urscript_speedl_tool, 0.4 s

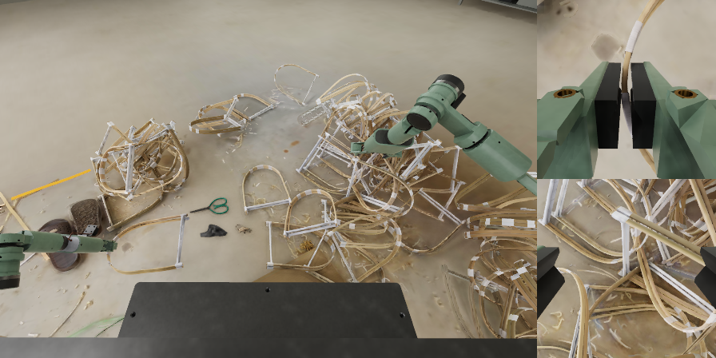R 337 581 619, 8 82 56, 99 0 -14, 75. L -512 767 383, 4 91 42, 100 -1 -9, 6. Base. Camera 899, 0 75 66, 100 0 0

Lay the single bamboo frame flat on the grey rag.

speedl(in_tool([0.000, 0.000, 0.000, 0.00, 0.00, 0.00]), a=5) # right
rq_move(0) # right
speedl(in_tool([0.162, 0.189, 0.082, -0.08, 0.00, 0.18]), a=5) # left
rq_move(255) # left
set_base([0.000, 0.000, 0.000])
